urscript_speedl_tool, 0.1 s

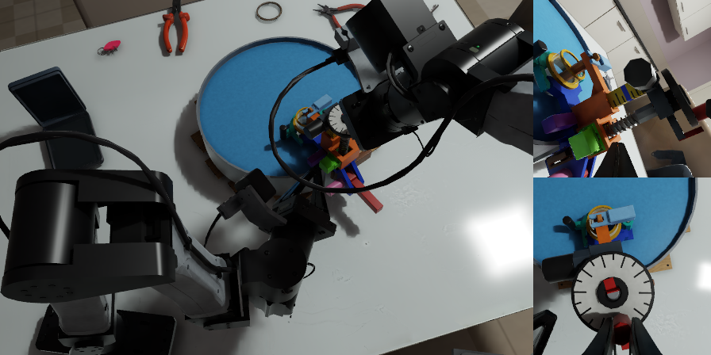R 91 525 361, -22 87 44, 89 0 45, 12. L 23 599 317, 32 5 95, 52 -84 -13, 0. Camera 737, -6 88 47, 100 7 0

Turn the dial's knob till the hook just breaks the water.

speedl(in_tool([0.000, 0.000, 0.000, 0.00, 0.00, 0.00]), a=5) # right
rq_move(239) # right
speedl(in_tool([0.000, 0.000, 0.000, 0.00, 0.00, 0.00]), a=5) # left
rq_move(255) # left
